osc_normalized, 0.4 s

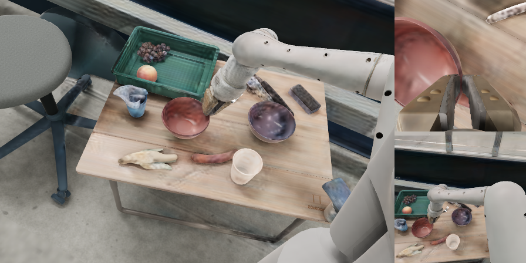R 537 154 102, -14 29 -95, 40 -86 -32, 5. Camera -64 182 859, 57 -1 -82, 16 -98 12

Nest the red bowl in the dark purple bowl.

[0.023, -0.078, 0.138, -0.001, 0.001, -0.003, 1.00]
